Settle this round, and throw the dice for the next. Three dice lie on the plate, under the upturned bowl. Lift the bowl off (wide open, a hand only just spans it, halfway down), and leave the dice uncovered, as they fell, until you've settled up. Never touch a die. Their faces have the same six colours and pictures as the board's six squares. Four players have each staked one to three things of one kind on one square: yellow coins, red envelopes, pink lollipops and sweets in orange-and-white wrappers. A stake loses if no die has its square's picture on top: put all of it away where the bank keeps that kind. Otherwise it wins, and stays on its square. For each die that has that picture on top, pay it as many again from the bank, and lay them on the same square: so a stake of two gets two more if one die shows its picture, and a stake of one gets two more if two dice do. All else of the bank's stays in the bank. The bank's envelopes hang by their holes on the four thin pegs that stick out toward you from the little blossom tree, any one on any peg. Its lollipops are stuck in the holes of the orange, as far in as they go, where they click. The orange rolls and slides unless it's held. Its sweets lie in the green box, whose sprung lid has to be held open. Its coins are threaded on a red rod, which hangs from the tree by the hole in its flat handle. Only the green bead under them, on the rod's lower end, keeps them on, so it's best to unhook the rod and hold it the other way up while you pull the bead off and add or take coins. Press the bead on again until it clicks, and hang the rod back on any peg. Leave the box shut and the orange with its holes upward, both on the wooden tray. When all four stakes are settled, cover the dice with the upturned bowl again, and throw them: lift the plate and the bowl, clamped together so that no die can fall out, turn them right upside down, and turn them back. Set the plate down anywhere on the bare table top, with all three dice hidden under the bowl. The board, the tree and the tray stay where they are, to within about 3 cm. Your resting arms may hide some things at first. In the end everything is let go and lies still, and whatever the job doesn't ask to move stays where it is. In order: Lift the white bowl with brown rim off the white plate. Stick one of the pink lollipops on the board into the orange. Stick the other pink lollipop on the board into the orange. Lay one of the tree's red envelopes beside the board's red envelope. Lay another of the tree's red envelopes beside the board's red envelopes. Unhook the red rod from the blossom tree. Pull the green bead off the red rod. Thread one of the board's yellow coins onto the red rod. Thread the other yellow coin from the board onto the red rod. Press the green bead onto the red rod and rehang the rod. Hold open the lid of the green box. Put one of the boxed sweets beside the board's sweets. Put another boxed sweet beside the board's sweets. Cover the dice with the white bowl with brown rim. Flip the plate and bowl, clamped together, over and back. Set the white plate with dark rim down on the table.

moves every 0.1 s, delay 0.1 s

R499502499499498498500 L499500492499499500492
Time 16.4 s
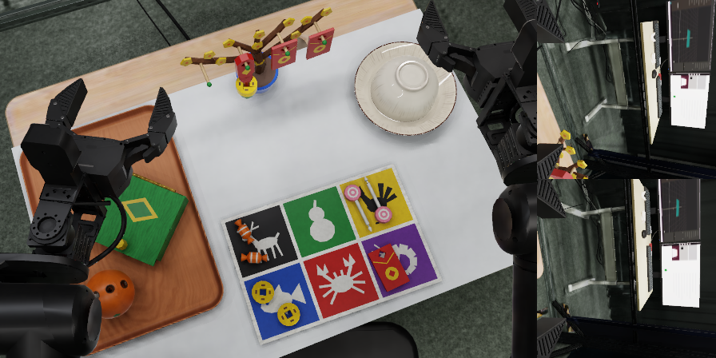C575 R569660362485527595599501515108e582656215 L451668334513529595599498487108e440655185

R499504499497496497500 L498500483498497500492
R499506499496494495500e530493505 L497501472496496500494e488487474
R498504499496493494500e537491507 L496501466495495499500e483482468
R498507498495492493500 L498502464496496500500
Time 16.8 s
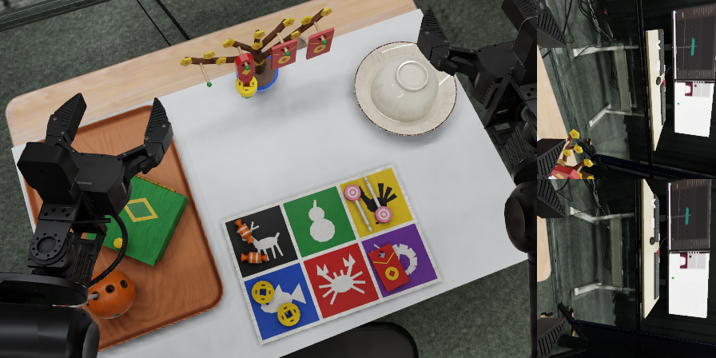C575 R569663361480533592597496523108e589655217 L450667324507533594600497494100e439651178

R497508498495492493500 L498502464496495500500
R497507499495492493500 L497501463495494500500e491476468
R497508499495492493500 L498501463495495499500e484472469
R498504500497495496500 L500501476497498500500
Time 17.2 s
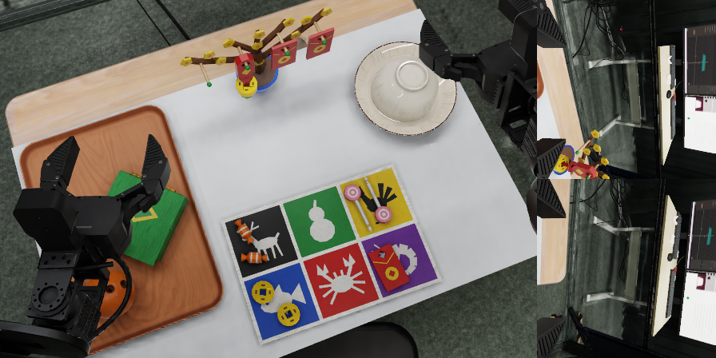C575 R568667360473542587593488534108e598651220 L449667310500539592600496502100e436642165

R499505499496495495500 L499502475496497500500
R497508498495493494500 L497500468496495500500e488471476
R499507499495492493500 L498501463495495499500e483463473
R499506499496495495500 L501503475496498500500
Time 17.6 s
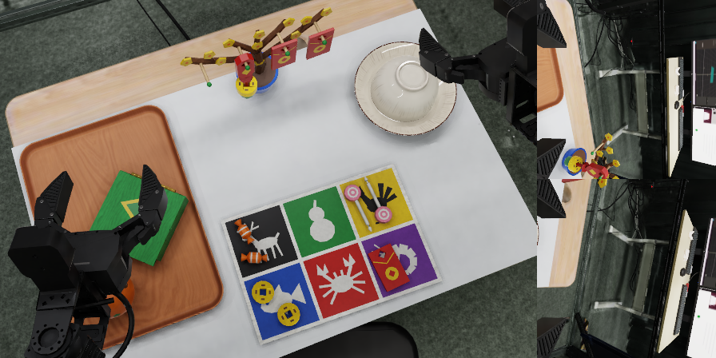C575 R567669359470549582589484542108e603649224 L448668300495543590600496508100e434633157

R500505500497495495500 L500502475497497500500
R498508498495493494500 L497500468496495499500e488465481
R501508499495492493500 L497502462494494499500e483457481
R500503501497495495500 L501502475496498500500
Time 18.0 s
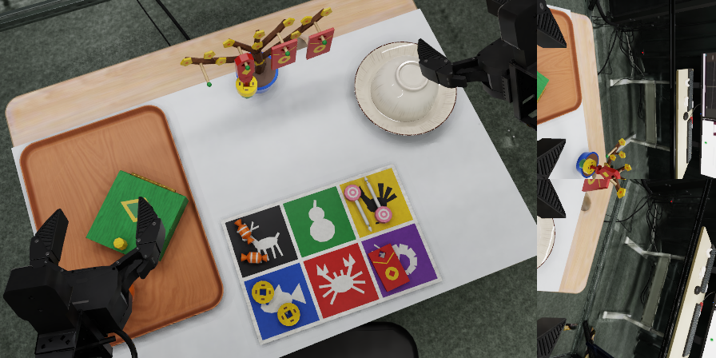C575 R566673358465557574582480553108e609644228 L446668286488548587599496516100e430619148

R501505500497495494500 L501505475496497499500
R499508498495492493500 L497506469496495499500
R501509499495492492500 L498509464495494499500e490464491
R500508500495492492500 L498518468494494499500e486476498
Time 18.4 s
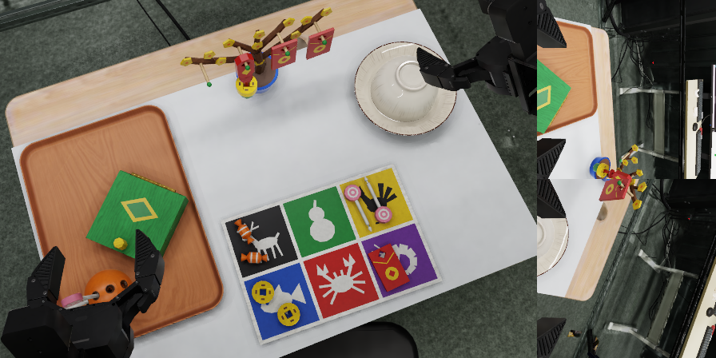C575 R566676357464565567575477562108e614639234 L445669275482552583597496523100e430608143

R499509499494492492500 L501527472494496499500
R501507500495493492500 L499528475495495500500
R500507500495492492500 L498530476494494499500
R500508499495492492500 L499532478494494499500e498505502
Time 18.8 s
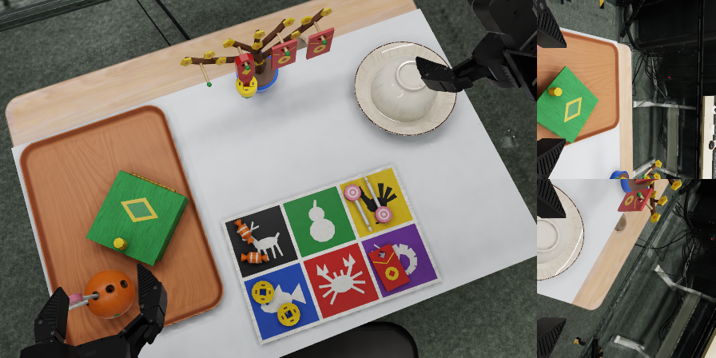C575 R565680356464574557564475573108e617634240 L445680265477559578595497530100e428604142

R501508500495492492500 L499532479495494500500e495508504
R501505501497495495500 L502520488498498499500
R501504501497495495500 L500520488497497499500
R500508498495493493500 L498526484496495500500
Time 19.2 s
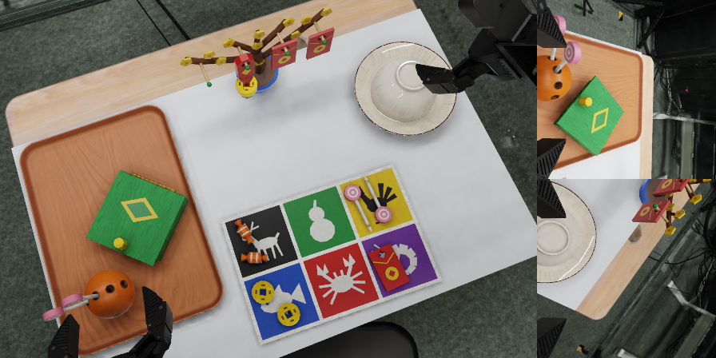C575 R564683355465580548554475580108e618629246 L445690258472563573593498536100e429606143

R500508500495492492500 L499529481496495500500e501510503
R499509500494490491500 L499524484496496499500e495509505
R500511499493488490500 L501519488497497499500
R500512499493488489500 L501510495
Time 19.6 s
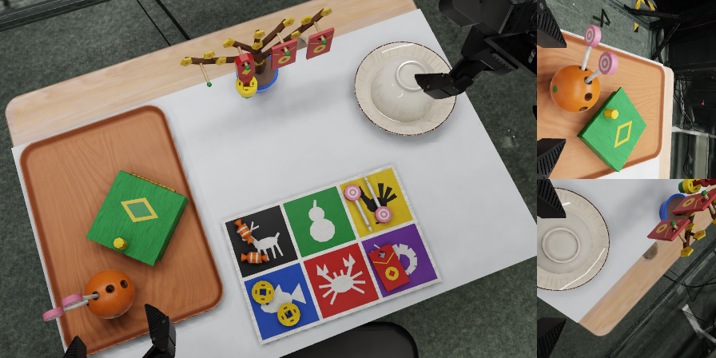C575 R563688353469588535539478590108e617624253 L444700251468567567590500543100e429609144

R500512499492488488500 L501504498e492504505
R497512499492487489500 Le488503506
R498511500493487489500
R499512499492488488500
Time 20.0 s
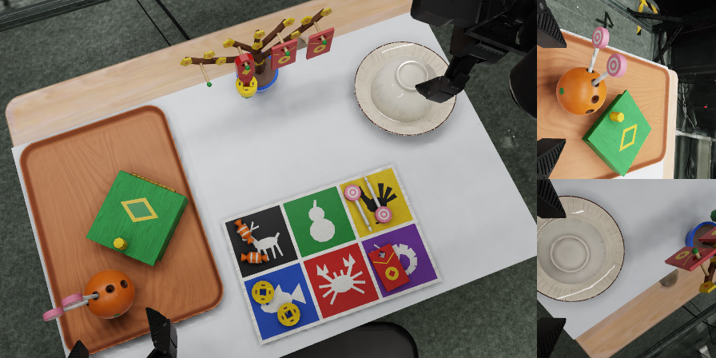C575 R563693352479596519518484597108e613620262 L444701251468567567590500543100e428610145

R498511500493489489500
R498506502496493494500
R500506501496494495500
R501506500496493494500 Le492501504
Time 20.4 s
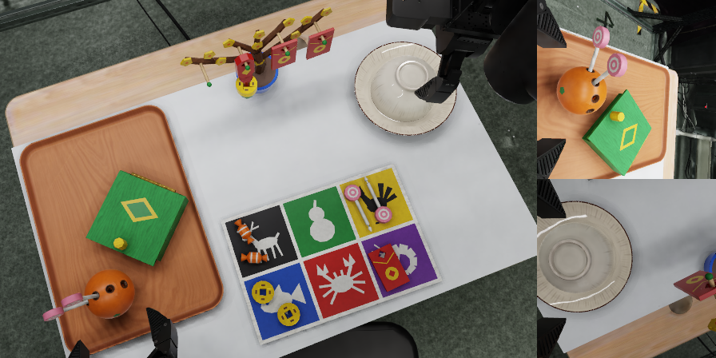C575 R563697351489599509504492600108e607617268 L444701251468567567590500543100e427610145

R499506500496493493500 Le492501504
R500505500497495495500
R499505500497495495500
R500506500496494494500
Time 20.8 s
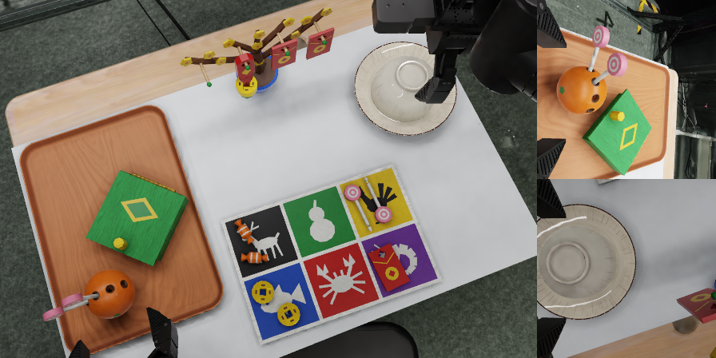C575 R563700350496600502496497600108e603616271 L444701251468567567590500543100e426611145

R498504500497495496500
R500501501499498498500
R502500502
hold
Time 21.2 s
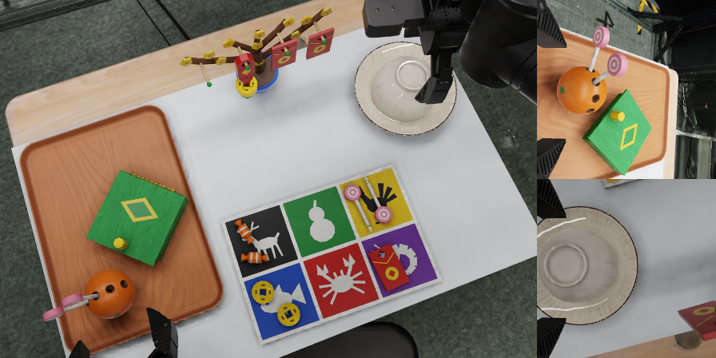C575 R562701350499600499491501600108e600615273 L444701251468567567590500543100e426611146

hold
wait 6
R499504499 L498502503
R499508498 L496505506
R498516496 L493511512
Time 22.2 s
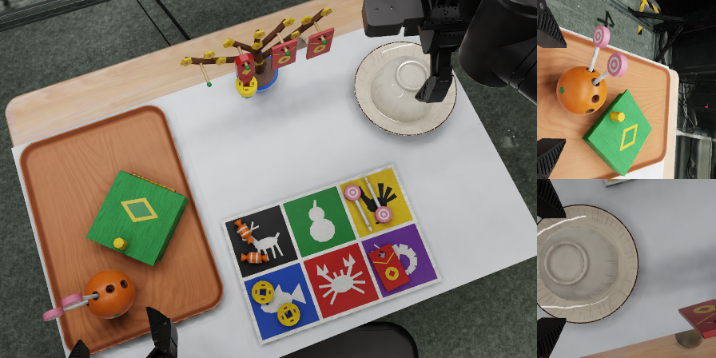C575 R562702350500600500491500600108e599616273 L444702252468567567590500543100e426612146

R498522494 L490515516
R498515495 L493508512
R499513496 L494507511
R499513499 L495510511
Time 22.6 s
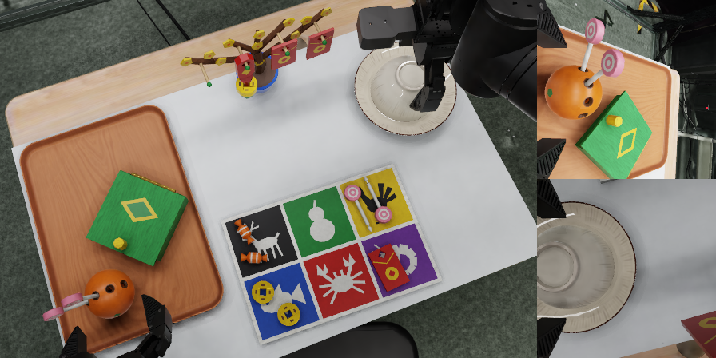C575 R561707349500600500491500600108e598618273 L441706256468567567590500543100e425617148

R500513497 L494509511
R500511497 L496507508
R500509498 L496506507
R500508498 L497506506
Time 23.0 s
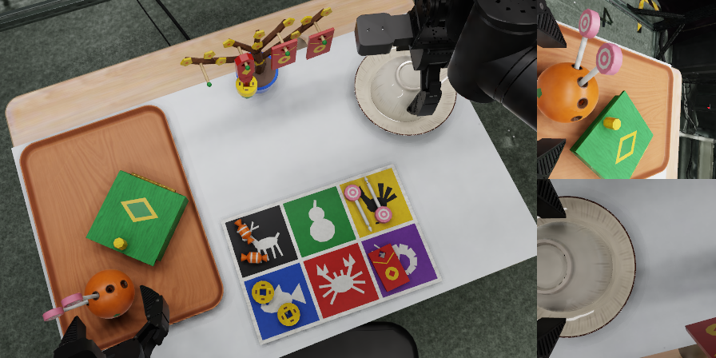C575 R561712349500600500491500600108e596619273 L439710260468567567590500543100e425621150

R500507499 L497505506
R500507499 L498505505
R500507498 L497504505
R500507498 L497505505
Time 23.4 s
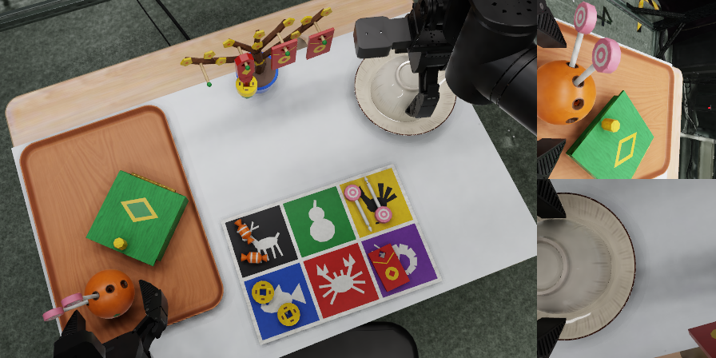C575 R561713349500600500491500600108e595620273 L438712262468567567590500543100e426623152

R500505498 L498503503
R499503498
R500502499500500500460 L500500500500500500460
R500502499500500500460 L500500500500500500460
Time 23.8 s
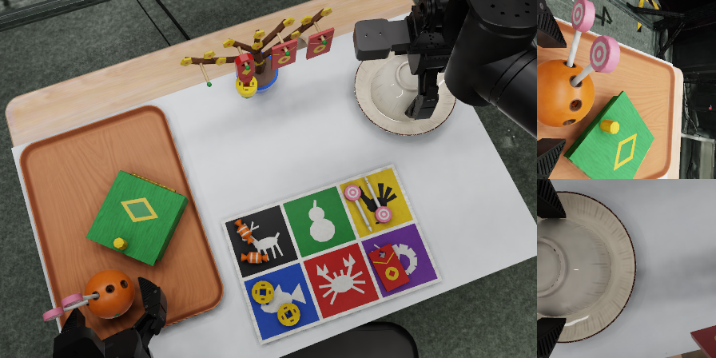C575 R561714349500600500491500600107e595620272 L438712263468567567590500543098e426624152

R500502499500500500460 L500500500500500500460
R500502499500500500460 L500500500500500500460
R500502498500500500460 L500500500500500500460
R500502499 L500500500500500500460
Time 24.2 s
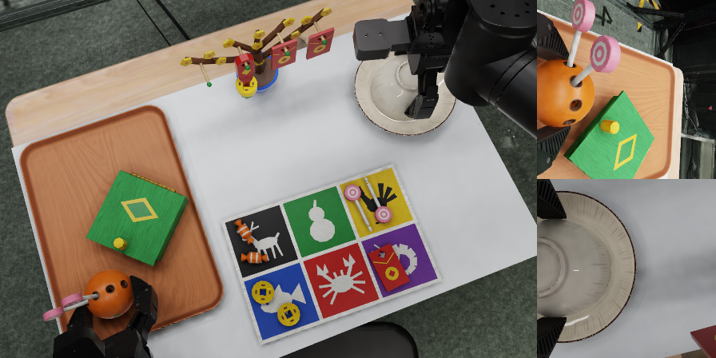C575 R561714349500600500491500600107e595620272 L438712263468567567590500543076e426624152

R500502498 L500500500500500500460
R500501498
R500501498
R500502498
R500501498
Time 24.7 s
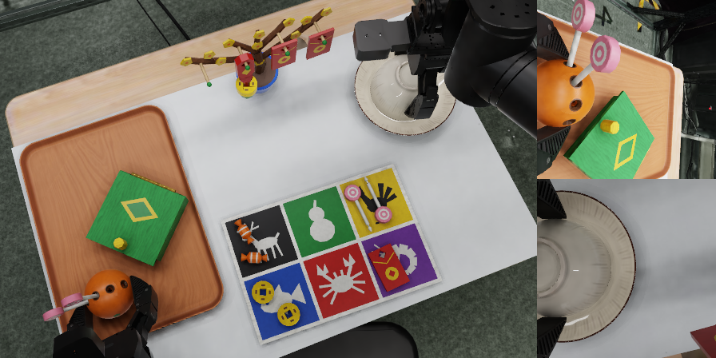C575 R561714349500600500491500600107e595620272 L438712263468567567590500543076e426624152

R500501498
R500501499
R500501499
R500501499
R500501499
hold
hold
R500501498
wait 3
R500497499
R500493499
R501483498
R501474500
R506474493
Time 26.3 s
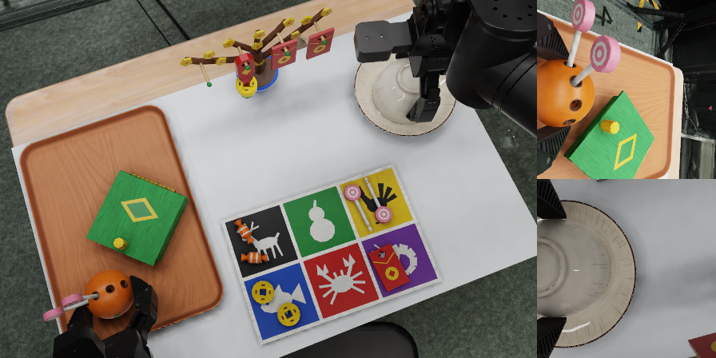C575 R562712346500600498491502600107e598620271 L438712263468567567590500543076e426624152

R510478484
R515488474
R515494471
R514496474
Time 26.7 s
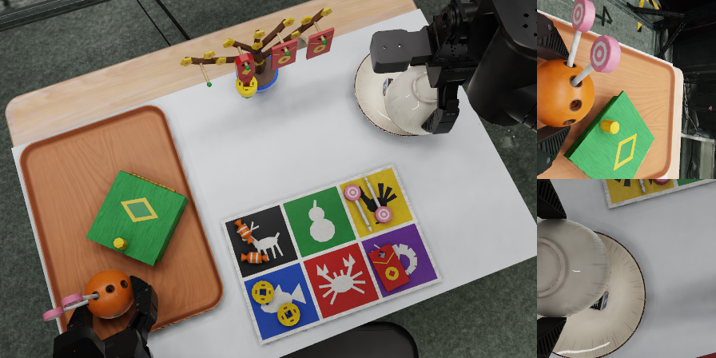C575 R567706336500600499491501600107e610618265 L438712263468567567590500543076e426624152

R513496475
R514496473
R513496475
R513496474
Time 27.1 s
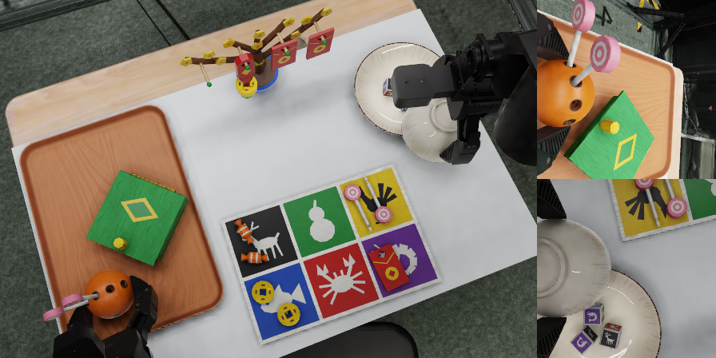C575 R573706325500600499491501600107e620617256 L438712263468567567590500543076e426624152

R513496472
R513497473
R513498472
R514498471
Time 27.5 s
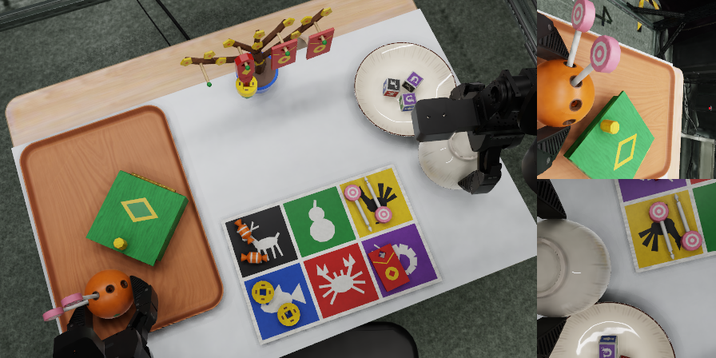C575 R579706313500600500491500600107e628614248 L438712263468567567590500543076e426624152

R511498475
R508504482
R506510486
R504508491
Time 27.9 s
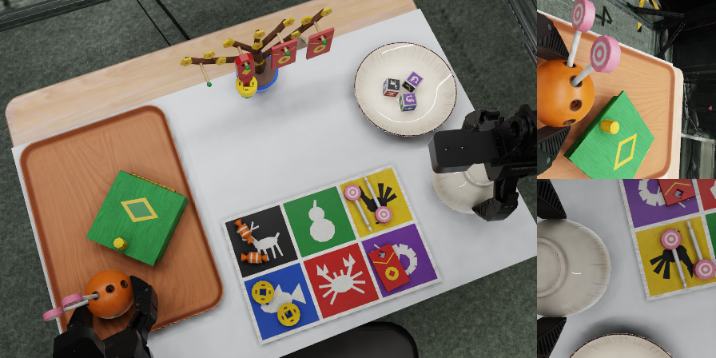C575 R584709304500600500491500600107e632612242 L438712263468567567590500543076e426624152

R500508497
R499510502
R499511501
R500508502
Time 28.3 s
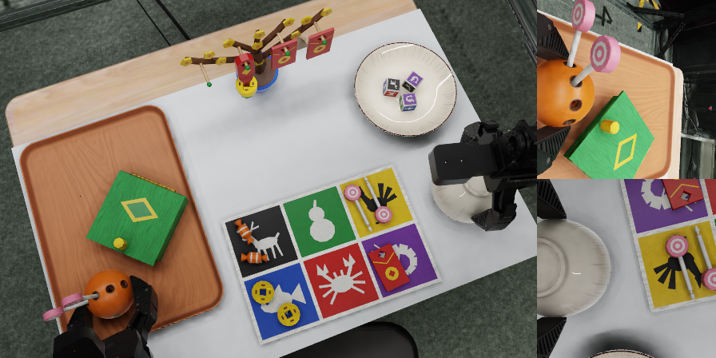C575 R584713303500600500491500600107e632613241 L438712263468567567590500543076e426624152

R499506503
R500505504
R499505504
R500504504
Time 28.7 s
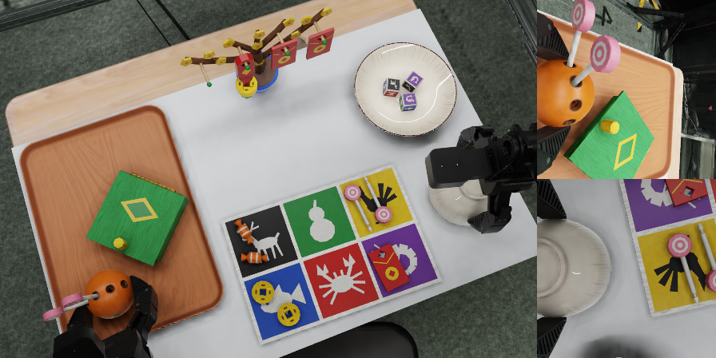C575 R584717303500600499491501600107e631615241 L438712263468567567590500543076e426624152

R500503504
R500502504
R501501504
R501501504
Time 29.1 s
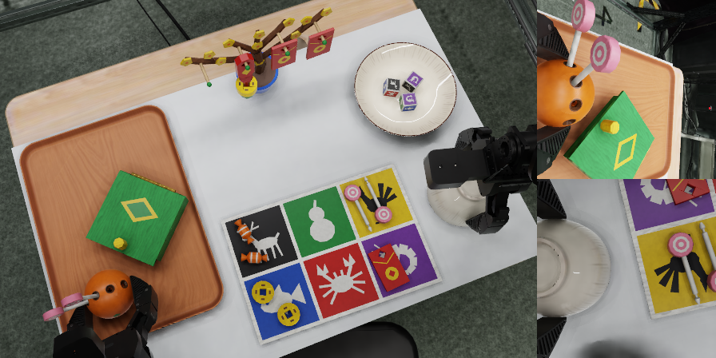C575 R584718303500600499491501600107e631616241 L438712263468567567590500543076e426623152

R501501504
R501500504
R501500504
R501501504
R501501504
R501500504
R501500503
R501500503
R501500503
R501500503
R501500503
R501500503501500499514 L500492500
R501500503 L500485501
R501500503 L504473504502503500490
R501499503 L508467506503506499490
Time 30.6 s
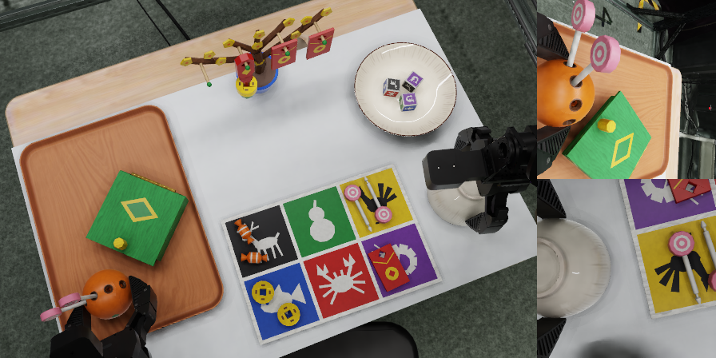C575 R584718303500600499491501600107e631616241 L438709263469567567591500542076e424621152

R500491503 L516471509504511498490
R500483502 L523477511505515497490
R499470503501498500500 L522482510505515498490
R500463503 L520484511505515498490
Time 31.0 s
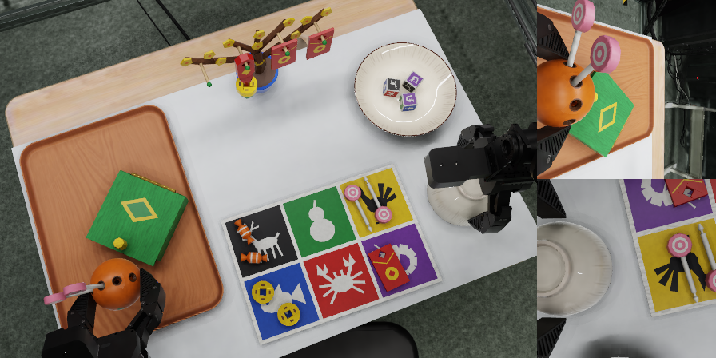C575 R584713302501600499490502599108e632613241 L447698267485563576597495523076e415615153

R500468505501498500500 L516488509504511498490
R499472504501492501460 L517486509504512498490
R498471503501487501460 L524484511505516498490
R499472504501484500460 L526485514506517497490e485500514
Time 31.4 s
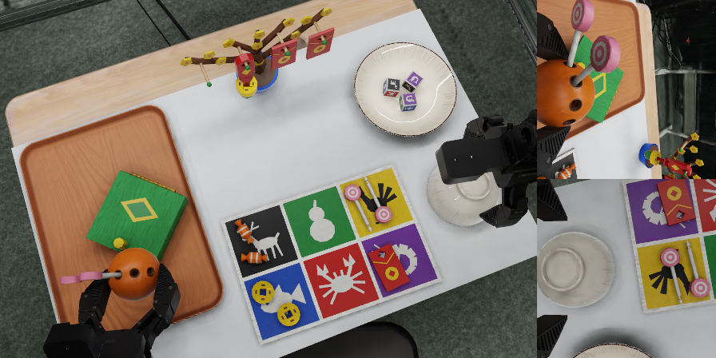C575 R584701302500600498479501598087e635608240 L455693271503559580600491502076e408613158

R497476504502482500460 L527489514506517497490e487504515
R494482503502482500460 L527493515506517498490
R490486502501482499460 L528496515507518497490
R484492502500481499468 L529497515507518497490
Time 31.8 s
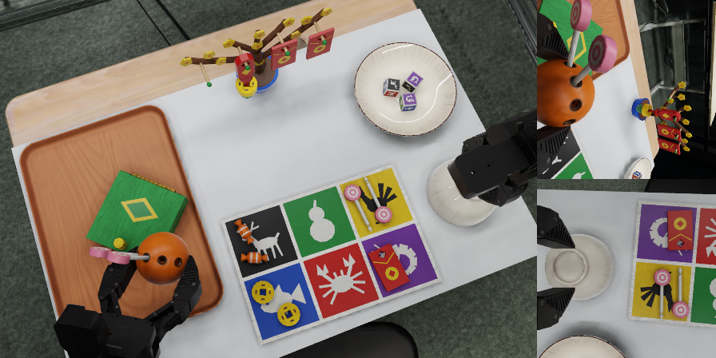C575 R581694302500600499454501589034e637604239 L467691276528552581596487475076e402616165

R480497502500481500482 L528498514506517498490
R479499501501481500492 L529497515506517497490
R479499501501481500500 L529497515506517497490
R479499500500481500500 L529497516506517497490
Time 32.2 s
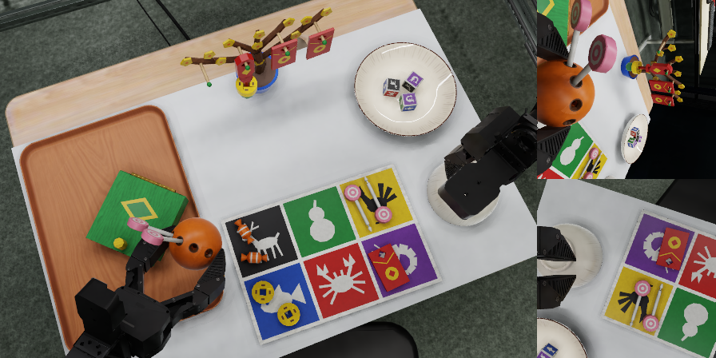C575 R572694302500600499430501572016e634606243 L479691281550544574586487450076e399623175

R479498501500481500500 L530496515506518497490
R479498502501481500500 L529497515507518497490
R479498502501481500500 L529497516507517497490e509525525
R479498501500481500500 L529497516506516497490
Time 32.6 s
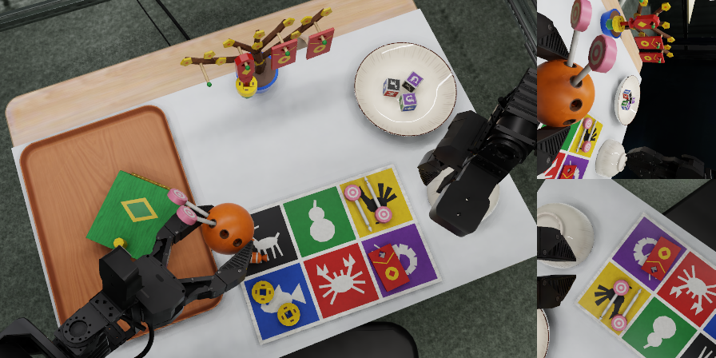C575 R563693301500600499413500549016e630609248 L492691286570536561569489428076e399632186

R479498502501481500500 L529496516506517497490
R479499503501481500500 L529497516506517497490
R479499502501481500500 L528496517506516497490
R480499502501481499500 L529496516506517497490
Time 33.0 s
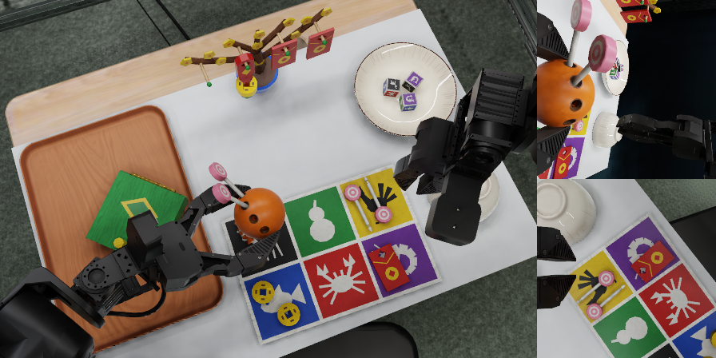C575 R554694300500600499403500523016e625612254 L504691291585530544548492413076e405642199

R480499501501481499500 L529496516507517496490
R484504502501481500500 L528496516507516496490
R490509503500482500500e486497517 L526497514505514497490
R495506503500490499500e491495512 L515496511503508498490
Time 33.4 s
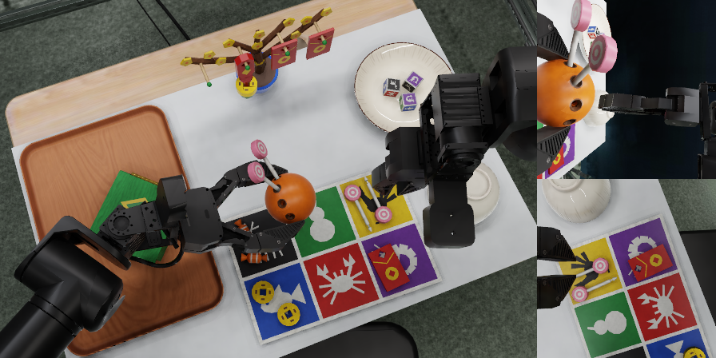C575 R548696299500600499400499495016e619614260 L515690296594523524525497403076e413649212

R499508504501489499500 L509497507503505499490
R499513503501486500500 L508498504502505499490
R500512502501489499500 L508497504502504499490
R500509503501491499500 L504497503
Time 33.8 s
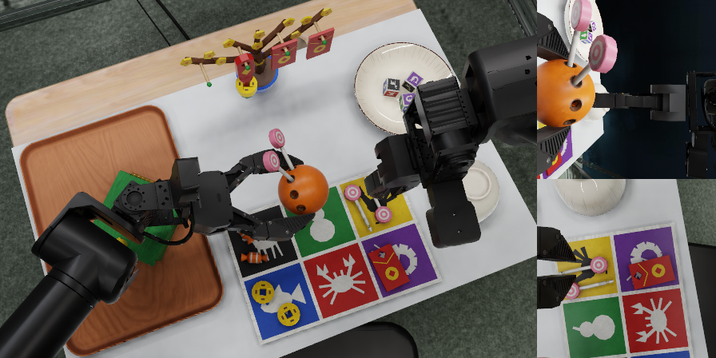C575 R547701299500600500402500479016e615614264 L518690298596522518518500402076e417651218

R499508503500492500500 L501497501
R499507503500493500500 L501497500
R500506502501493500500 L501497500
R500504502501494500500 L501497500
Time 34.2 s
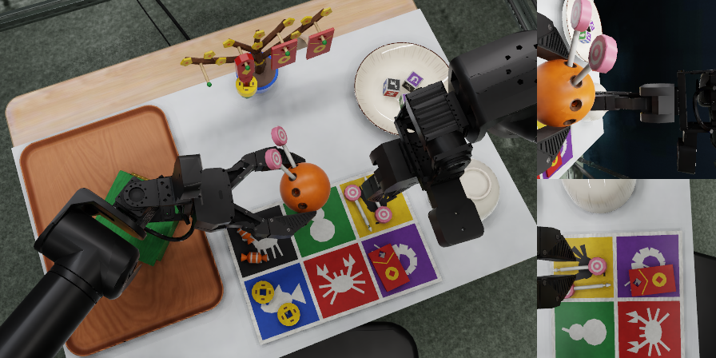C575 R547704299500600500405500468016e612614266 L518690299596522518518500402076e417651219

R500504502501495499500 L501498500
R499505503501494499500
R499504502500496500500
R500500503
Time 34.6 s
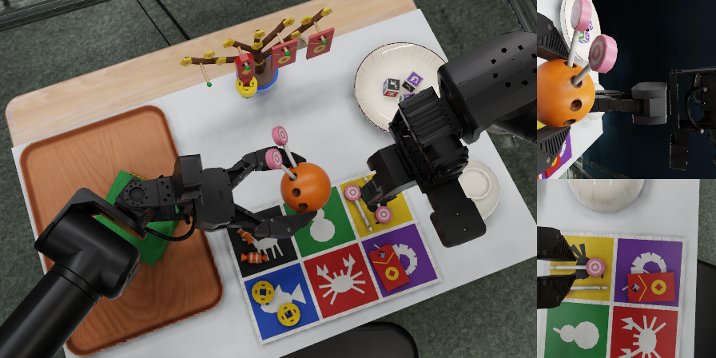C575 R546706299500600499408500461016e610615267 L518690299596522518518501402076e417651219

R501499503
R500499503
R500499502
R500499502
R500499502
hold
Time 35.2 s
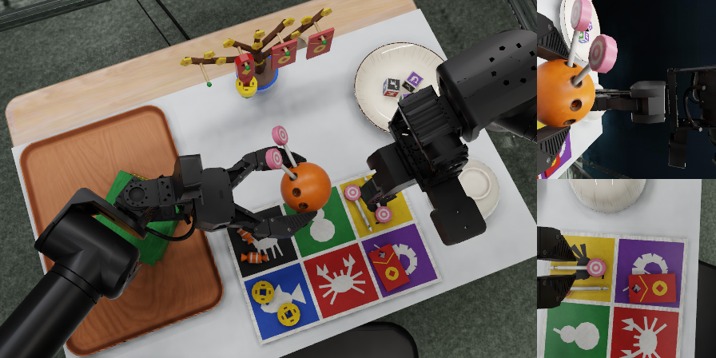C575 R546706300500600500408500461016e610615267 L518689299596521518518501402076e417651219

hold
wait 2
R501504500
R501508500
R501514499
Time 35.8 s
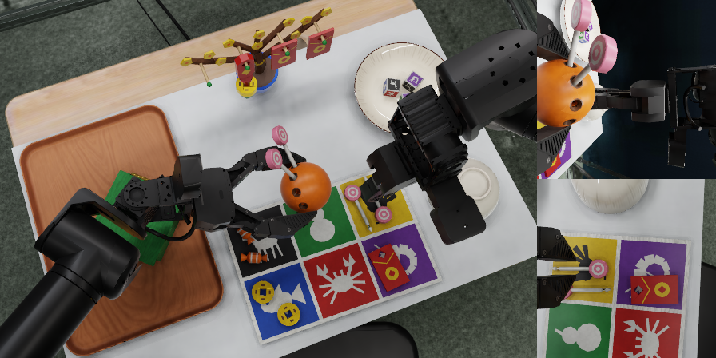C575 R547707301500600501408501461016e609615268 L518690299596521518518501402076e417651219

R501516498
R502515498
R501509498
R501508498
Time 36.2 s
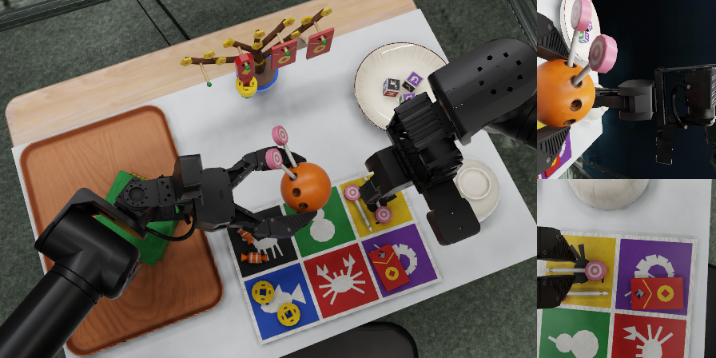C575 R547712301501600500408501461016e608617267 L518690299596521518518501402076e417651219

R500508498
R500509497
R500509498
R501506498
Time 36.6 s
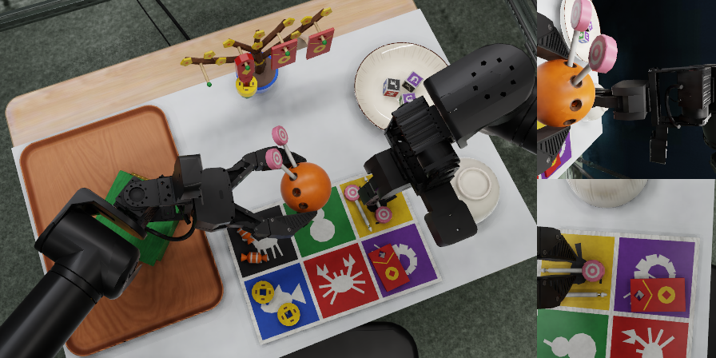C575 R547715301500600500408501461016e607618267 L518690299596521518518501402076e417651219

R501505498
R500506498
R500505497
R500503498
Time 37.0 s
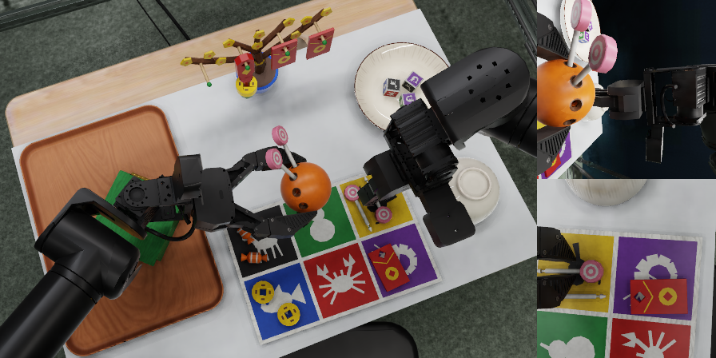C575 R547716301501600500408501461016e607618267 L518690299596521518518501402076e417651219

R500502499500501500483
R500501498500501500483
R500501498499500500490
R500501498499500500495
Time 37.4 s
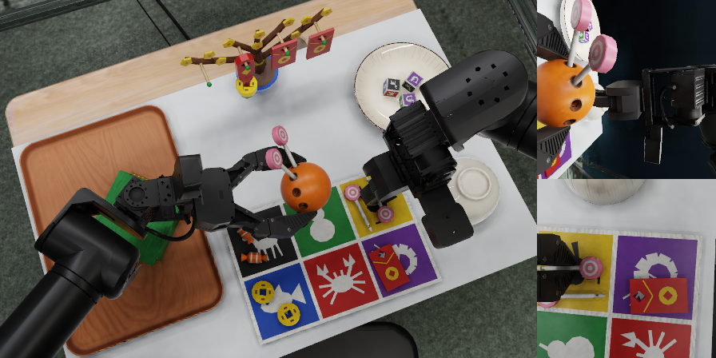C575 R547717301501600500408501461005e607619267 L518690299596521518518501402076e417651219

R500501499500501500495
R500500499500501500495
hold
hold
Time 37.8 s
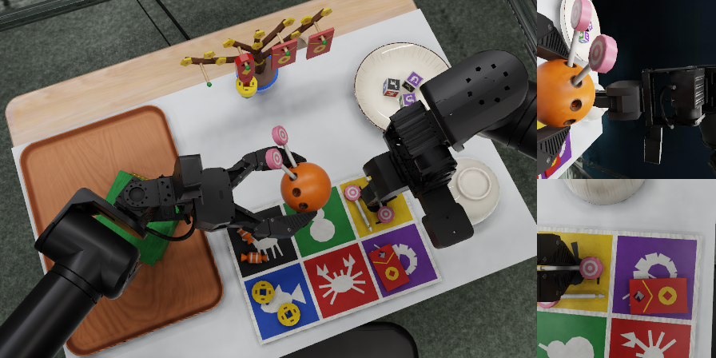C575 R547717301501600501408501461005e607618267 L518690299596521518518501402076e417651219

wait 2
R500493499
R500486499
R498469501499502504495
R497454503497504507495
